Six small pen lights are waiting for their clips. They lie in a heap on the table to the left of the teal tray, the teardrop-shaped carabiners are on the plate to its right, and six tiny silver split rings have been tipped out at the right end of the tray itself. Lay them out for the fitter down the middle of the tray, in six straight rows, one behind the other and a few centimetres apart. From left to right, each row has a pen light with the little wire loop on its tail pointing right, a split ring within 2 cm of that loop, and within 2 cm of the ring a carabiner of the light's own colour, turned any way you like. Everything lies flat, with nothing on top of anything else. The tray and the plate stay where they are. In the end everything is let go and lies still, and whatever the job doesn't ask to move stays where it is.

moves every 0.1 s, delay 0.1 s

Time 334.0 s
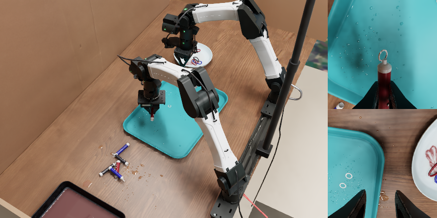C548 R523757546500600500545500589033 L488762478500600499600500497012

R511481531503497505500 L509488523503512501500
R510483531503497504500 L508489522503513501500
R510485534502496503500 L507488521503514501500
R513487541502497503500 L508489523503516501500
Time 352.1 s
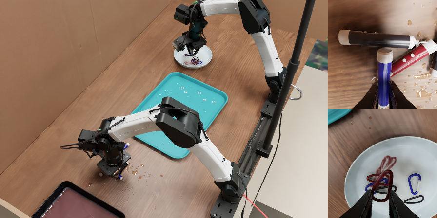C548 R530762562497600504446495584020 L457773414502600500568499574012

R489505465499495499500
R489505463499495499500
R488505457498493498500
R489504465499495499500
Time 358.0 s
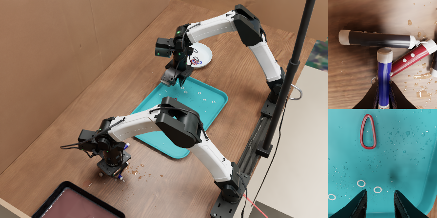C548 R516766522499600501419499559031 L457774414502600500568499574012

R509502521500522503500
R506508515500522503500
R504511508500519502500
R503505506500514501500
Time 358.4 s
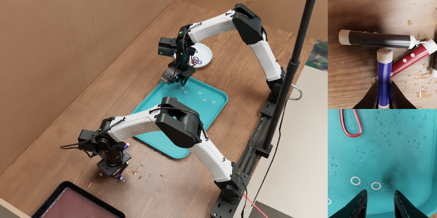C548 R517771526498600501431498572031 L457774414502600500568499574012

R505505505500511500500
R506508504500508499500
R508510503500507498500
R507509503500506498500
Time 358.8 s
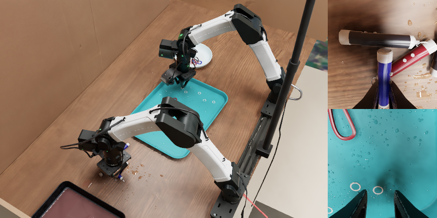C548 R518773525498600501436498577031 L457774414502600500568499574012

R507510502500506497500
R507511502500505497500
R507512502500505497500
R507512502500504497500
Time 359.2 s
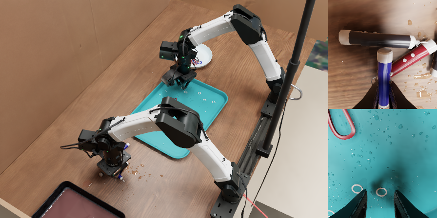C548 R520775525500600500439500579031 L457774414502600500568499574012

R506509503500504498500
R505507504500503498500
R504505504500503498500
R503505504
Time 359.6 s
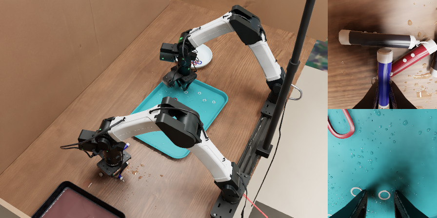C548 R520776525501600500440500580031 L457774414502600500568499574012

R503504504
R503504504
R503504502
R503504502
R503504502
R503504502
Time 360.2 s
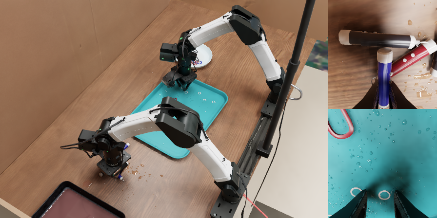C548 R520776525501600500441500581031 L457774414502600499568499574012

R502504502500500499494
R502504502500500499494
R502504502501500499487
R502504503501500499487
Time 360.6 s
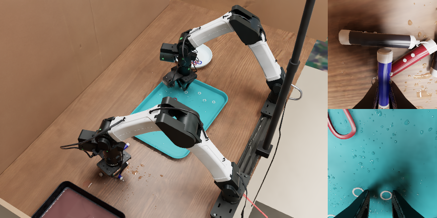C548 R521776525501600499441502581023 L457774414502600499568499574012

R501504504501500499488
R500504505502500500493
R500504505
R500504505
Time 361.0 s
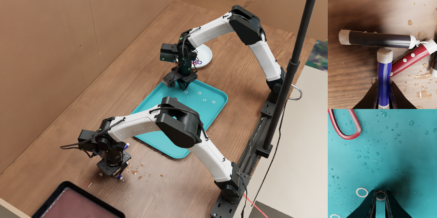C548 R521776524502600497441503581012 L457773414502600499568499574012

R500504505
R500504506502500500505
R500504505
R500504505
R500504505
R500504505
R500504505
R500504506
R500504505
R492483507503500504500 L493478501501500504500
R484461510504500508500 L485456503502500508500
R479454505504500508500 L485445503502497508500
R474449501504499509500 L484439504502494510500
R468461489504499508500 L488450503502491509495
R463473480503499507500 L489461503503488509504
